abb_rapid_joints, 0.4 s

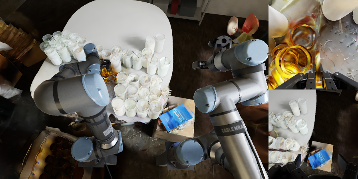R joints -72 -52 -112 -77 82 16, 370 -332 429, 49 1 -87, 0 -100 -1, 88. L joints -75 -104 -113 -53 90 99, 532 281 81, 0 0 -100, -99 -11 0, 12. Camera -88 -9 1011, 49 3 -87, 3 -100 -2
T_ROB_R: MoveAbsJ [-71.5,-52.4,-112.2,-77.1,81.8,16.4], vmax, fine, tool0;
T_ROB_R: g_MoveTo 87.6;
T_ROB_L: MoveAbsJ [-75.1,-103.9,-113.3,-52.7,90.1,98.6], vmax, fine, tool0;
T_ROB_L: g_MoveTo 11.9;

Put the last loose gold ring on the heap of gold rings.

T_ROB_L: MoveAbsJ [-75.1,-101.1,-110.8,-57.9,90.1,98.6], vmax, fine, tool0;
T_ROB_L: g_MoveTo 26.7;
